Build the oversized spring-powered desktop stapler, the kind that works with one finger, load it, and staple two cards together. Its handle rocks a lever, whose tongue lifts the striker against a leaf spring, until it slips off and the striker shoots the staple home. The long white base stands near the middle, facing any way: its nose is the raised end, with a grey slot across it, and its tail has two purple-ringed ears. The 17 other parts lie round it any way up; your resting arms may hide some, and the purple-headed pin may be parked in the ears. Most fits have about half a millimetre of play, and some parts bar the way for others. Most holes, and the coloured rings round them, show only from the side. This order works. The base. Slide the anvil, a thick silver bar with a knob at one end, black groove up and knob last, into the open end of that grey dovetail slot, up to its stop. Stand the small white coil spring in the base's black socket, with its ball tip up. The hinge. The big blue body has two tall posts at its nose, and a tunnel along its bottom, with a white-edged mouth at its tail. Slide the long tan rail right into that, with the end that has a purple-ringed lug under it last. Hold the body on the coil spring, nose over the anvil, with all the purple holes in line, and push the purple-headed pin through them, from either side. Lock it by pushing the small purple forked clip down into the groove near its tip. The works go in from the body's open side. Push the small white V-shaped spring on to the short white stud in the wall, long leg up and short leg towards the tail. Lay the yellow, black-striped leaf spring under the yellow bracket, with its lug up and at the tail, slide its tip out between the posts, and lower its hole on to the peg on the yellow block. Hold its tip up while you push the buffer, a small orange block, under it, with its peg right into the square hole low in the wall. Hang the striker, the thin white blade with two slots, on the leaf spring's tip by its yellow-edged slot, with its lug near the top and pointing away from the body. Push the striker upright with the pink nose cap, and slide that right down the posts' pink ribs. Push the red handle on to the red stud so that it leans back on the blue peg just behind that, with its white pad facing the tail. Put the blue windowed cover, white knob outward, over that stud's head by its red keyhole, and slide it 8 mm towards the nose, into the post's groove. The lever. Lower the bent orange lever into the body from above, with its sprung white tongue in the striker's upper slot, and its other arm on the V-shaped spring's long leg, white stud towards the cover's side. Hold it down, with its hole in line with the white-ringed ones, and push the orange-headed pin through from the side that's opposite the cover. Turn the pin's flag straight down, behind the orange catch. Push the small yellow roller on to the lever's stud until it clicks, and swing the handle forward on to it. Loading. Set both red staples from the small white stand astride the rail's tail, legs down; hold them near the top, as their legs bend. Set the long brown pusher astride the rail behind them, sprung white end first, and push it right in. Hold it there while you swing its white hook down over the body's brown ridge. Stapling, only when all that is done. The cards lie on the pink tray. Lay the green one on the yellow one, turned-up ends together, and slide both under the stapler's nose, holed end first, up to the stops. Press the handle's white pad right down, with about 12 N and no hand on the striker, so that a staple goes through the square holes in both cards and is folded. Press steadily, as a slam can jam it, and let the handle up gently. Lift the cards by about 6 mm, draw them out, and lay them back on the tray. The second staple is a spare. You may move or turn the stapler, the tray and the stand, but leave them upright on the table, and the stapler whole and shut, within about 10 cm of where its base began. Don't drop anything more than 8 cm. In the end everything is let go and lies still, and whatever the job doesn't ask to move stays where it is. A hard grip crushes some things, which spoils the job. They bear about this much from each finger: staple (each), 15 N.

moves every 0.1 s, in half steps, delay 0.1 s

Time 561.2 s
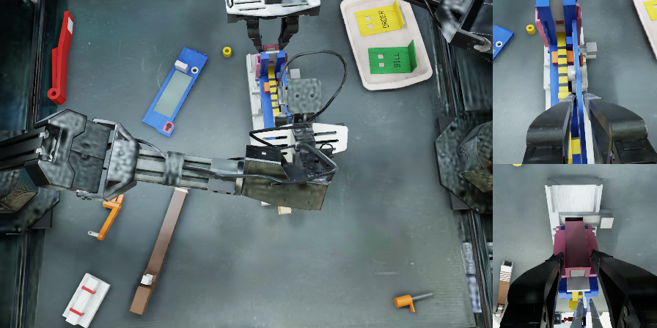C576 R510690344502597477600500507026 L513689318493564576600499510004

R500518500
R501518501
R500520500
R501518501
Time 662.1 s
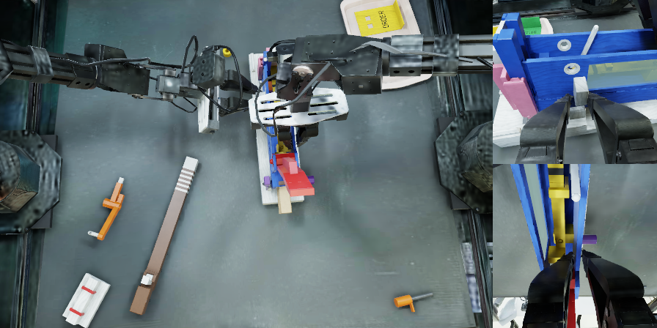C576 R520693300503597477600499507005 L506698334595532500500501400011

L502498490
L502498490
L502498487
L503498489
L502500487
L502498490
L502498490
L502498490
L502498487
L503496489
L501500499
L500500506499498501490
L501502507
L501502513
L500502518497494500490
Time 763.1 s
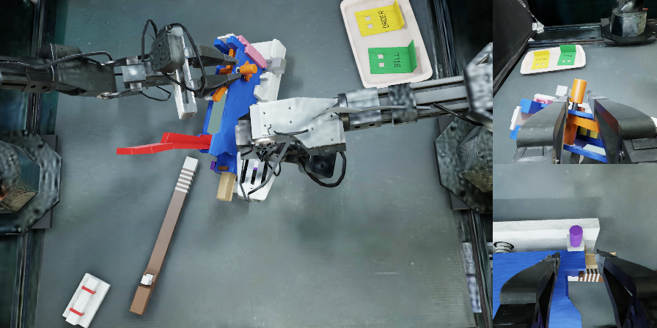C576 R499696297496600500477499403034 L495681341597517519518506402014

R501510501 L498520494
R500508500 L498522494
R500508500 L496522496
R499506501 L496522496
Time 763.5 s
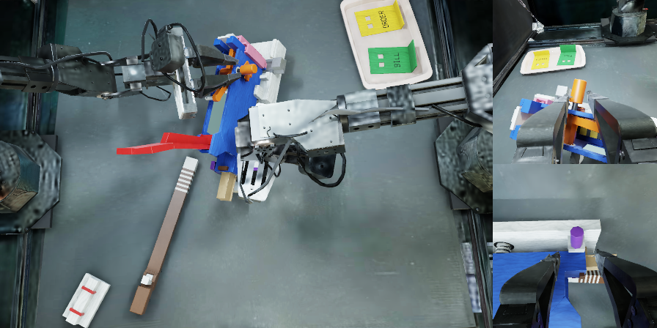C576 R499697297497600501478501403034 L495681341597517519518506402014

L498522494
L496522496
L498520494
L496522496
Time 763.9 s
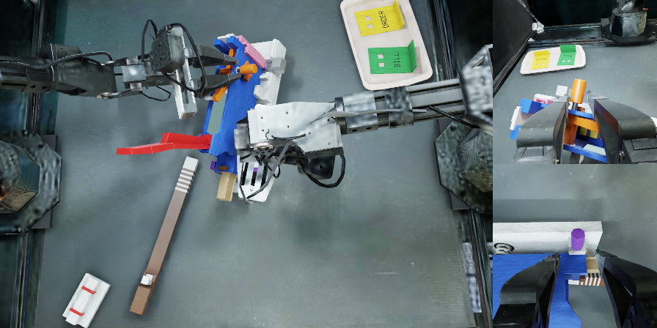C576 R499697297497600502478501403034 L495681341597517519518506402014

L497520497
L497520497
L498520494
L496522496
L496522496
L496522496
L498522494
L497520497
R506512498 L497520497
R512524495499498501500 L496522496
R513524494 L496522496
R510522496 L498522494
R509520498 L497520497
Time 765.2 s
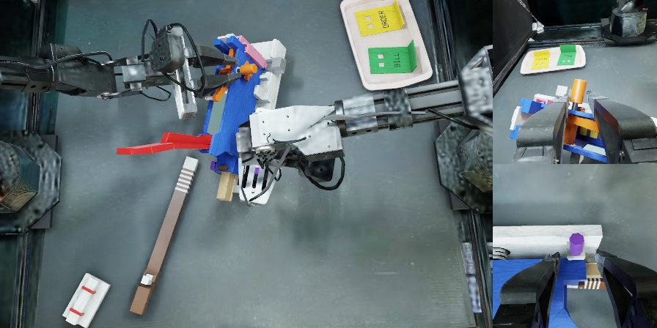C576 R499701297496600502478501402034 L495681341597517519518506402014

R509520498 L497520497
R509520498 L498522494
R508518500 L498522494
R509522498 L498522494497500505500
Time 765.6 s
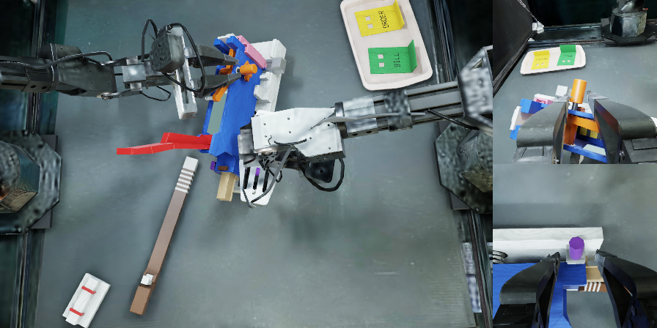C576 R499703297495600501478500402034 L495681341597517519518506402014

R508524500 L497520497
R509522498 L496522496498500507500
R507516499 L498522494
R510514499 L498520494
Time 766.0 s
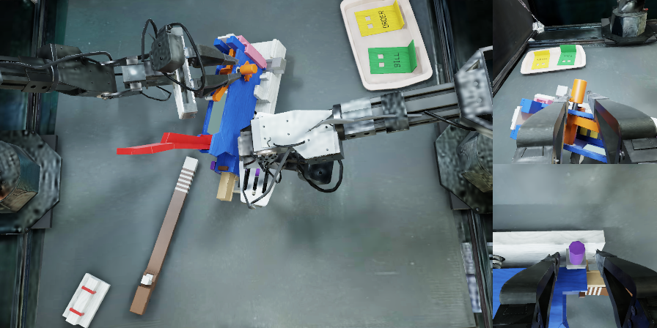C576 R499705297495600501478500402034 L495681342597517519519506402015

R510510499 L498522494
R510510499 L498522494
R509510498 L498522494
R510510499 L499520493
R506506500 L498522494
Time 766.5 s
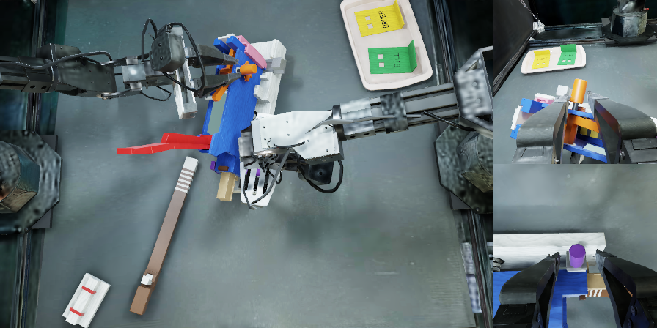C576 R500706297496600501478500402034 L495681342597517520519506402015

R504504499 L498522494
L498522494
L498522494
L498522494
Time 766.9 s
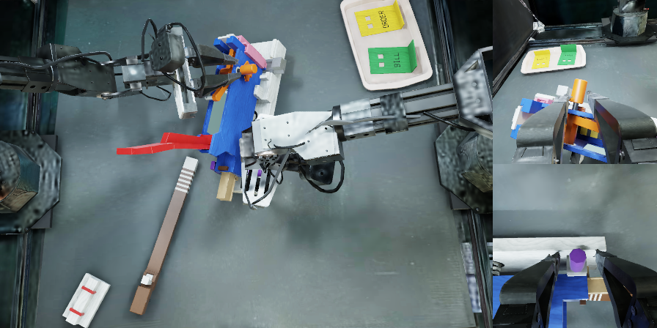C576 R500706296496600501478500402034 L495681342597517520519505402015

L499522493
L498522494
L498522494
R500500500500500500466 L498522494
R499496501500500500466 L499522493
R499498501500500500479 L498522494
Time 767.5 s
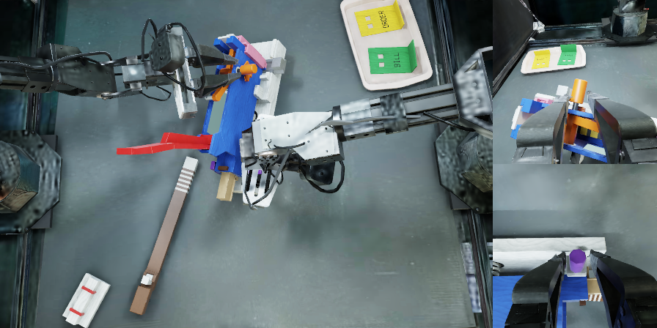C576 R500707297496600501479501402015 L495681342597517520519505402015

R499500499500500500486 L498522494
R499498499500500500486 L499522493
R499500499500500500486 L498522494
L499522493
L498522494
L498522494
L498522494
L499522493
L498522494
L496522496
L498522494
L498522494
L499522493
L499522493
L498522494
L498522494
L496516496
L493510498
L492508497
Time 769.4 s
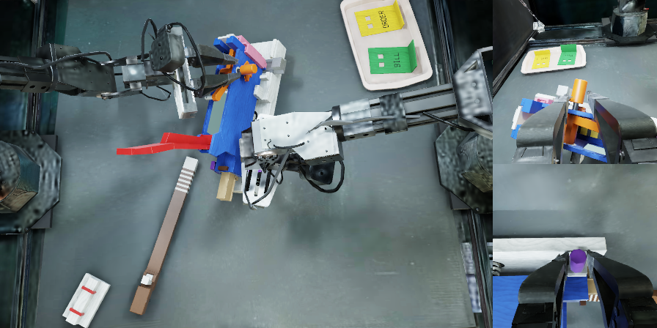C576 R500707297497600501479501402015 L495681341597518519519506402015

L492506500
L492506500
L492504500
L493502501
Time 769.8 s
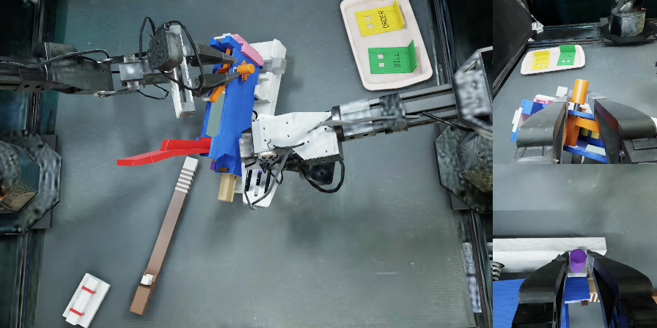C576 R500707297497600501479501402015 L494679341596519519518506402015

L491500502
L493492504
L494484505
L497478508
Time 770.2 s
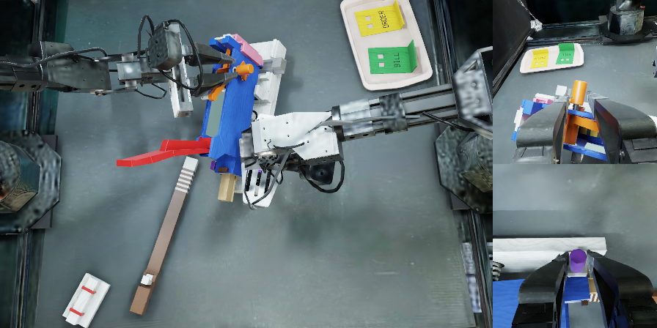C576 R500707297497600501479501402015 L494678341596520518517506402015

L499472511
L501464513
L502452511
L502440511502498493500
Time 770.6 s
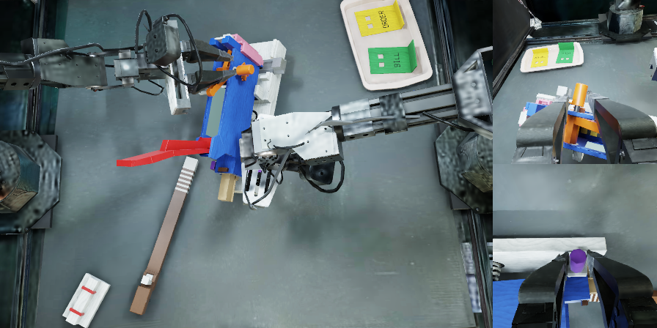C576 R500707297497600501479501402015 L493675341596522517516506402015

L502436514502496493500
L504450513500496494500
L501468513
L502482511
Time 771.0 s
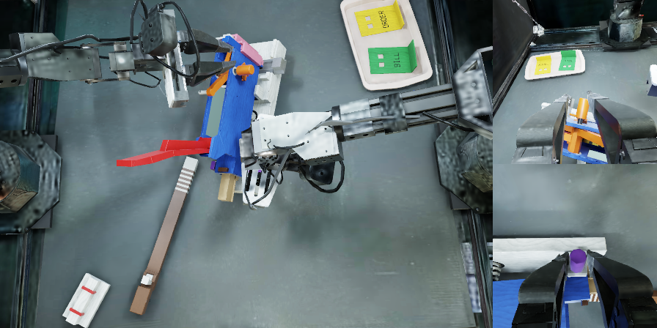C576 R500707297497600501479501402015 L493669341596521518517506402015

L502484511
L502484509
L504484510
L502486509
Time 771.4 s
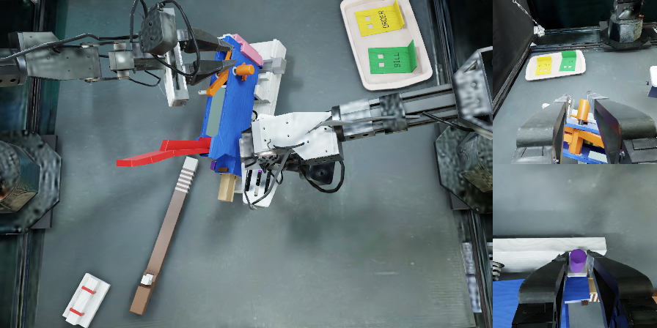C576 R500707297497600501479501402015 L493668342596521519518506402015

L501490504
L500496503
hold
hold
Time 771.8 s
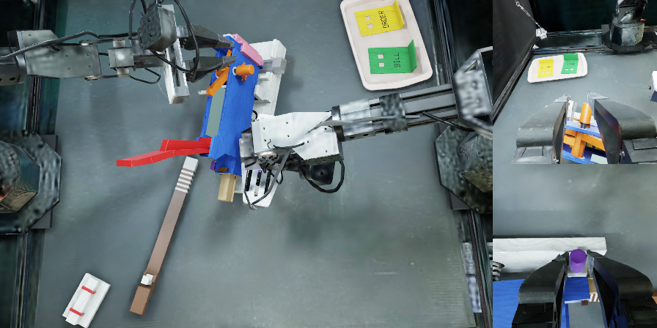C576 R500707297497600501479501402015 L493667343596520519518506402015

hold
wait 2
R507506499501500510490
R510508499503500521490
R516514497505500533490
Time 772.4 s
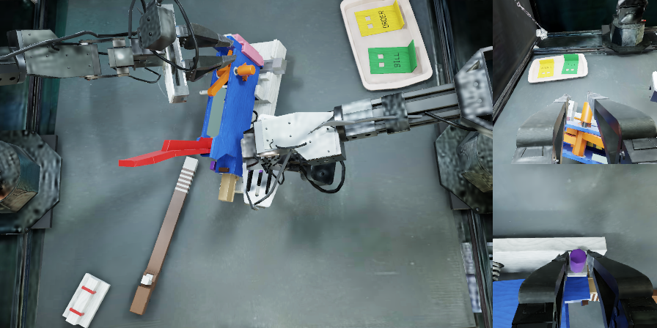C576 R501707296492600502478500402015 L493667343596519519518506402015

R519520497508500539490
R519522497509498540490
R517522495506496537490
R513514496505496530490
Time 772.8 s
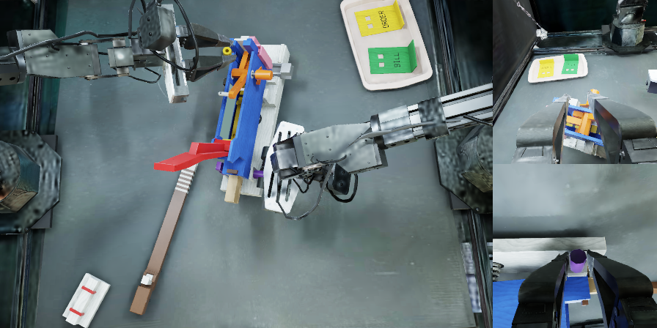C576 R503710296470595506478499403015 L493667343596520519518506402015

R510512499504498523490
R510510499506498522490
R507506499504496523490
R506502500503496519490
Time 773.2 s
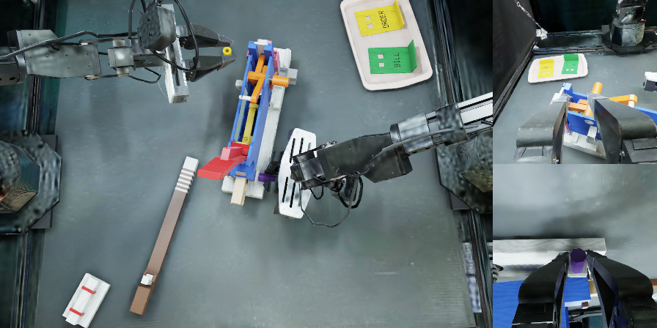C576 R504713295458591508478498403014 L493667343596520519518506402015

R504500499505496517490
R504498499506496519490
R503496500505496514490
R503494500502496509490
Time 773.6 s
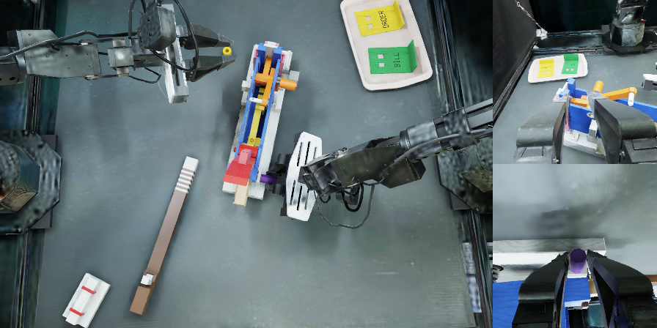C576 R505714295450586510478498403014 L493667343596520519518506402015

R503494497
R504494499
R504496499
R504494499
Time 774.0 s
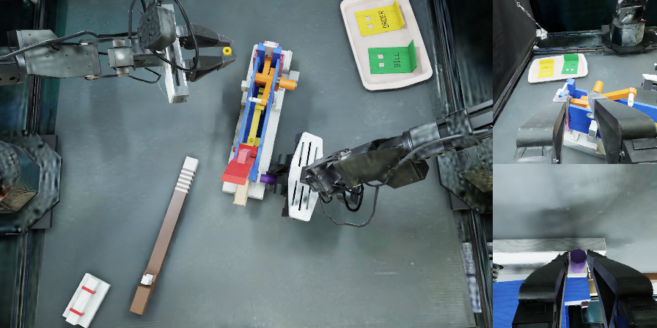C576 R505714295449586510478498402014 L493667343596520519518506402015

R503494497
R501496499
R499494499
R497494500
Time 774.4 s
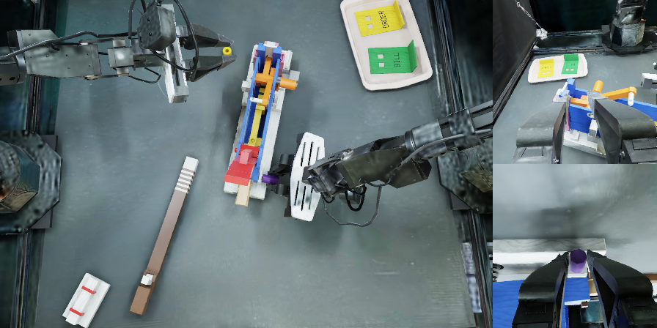C576 R506714295449586510479499402014 L493667343596520519518506402015

R497494497
R497496500
R497494500
R497496500
R496496498
R496496498
hold
R493498498500502500490
R485498498500506500490
R480500496500508500490
R479502497500508500490
R483506496
R490512498
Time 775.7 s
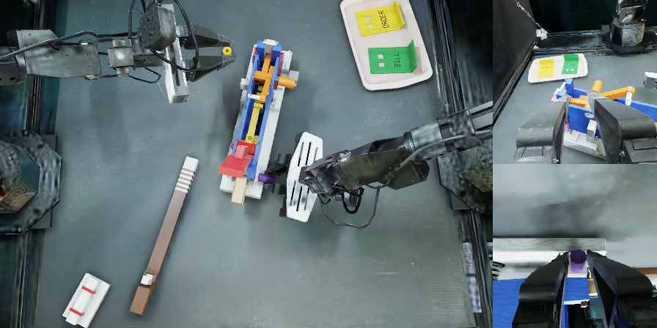C576 R504712295449585512475498403014 L493667343596520519518506402015

R495512497
R496514496
R495512497
R496510498
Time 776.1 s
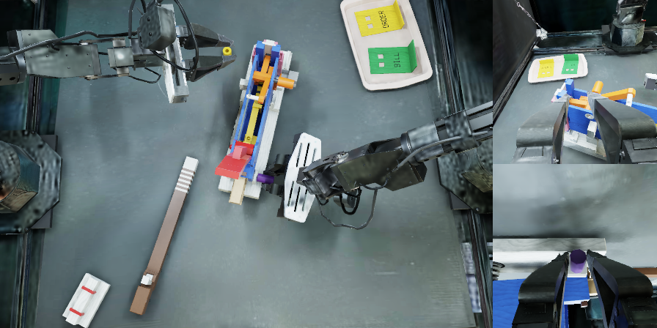C576 R503713295449585512474498403014 L493667343596520519518506402015

R497506500
hold
hold
hold
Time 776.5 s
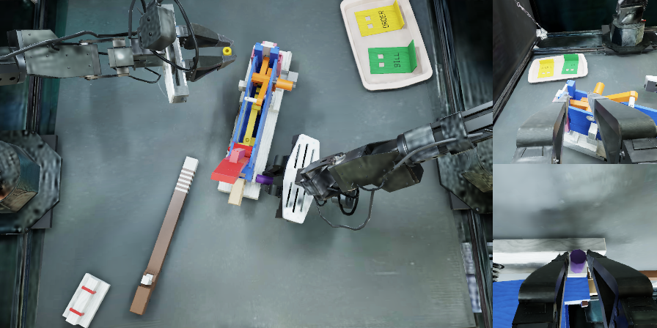C576 R503714295450586512475499403014 L493667343596520519518506402015

hold
R500500500500500500523 L482508498504506502509
R499498499500500500523 L462516496508514503509
R500502500500500500518 L448540501510520505505
R511508509 L445558501508526506500
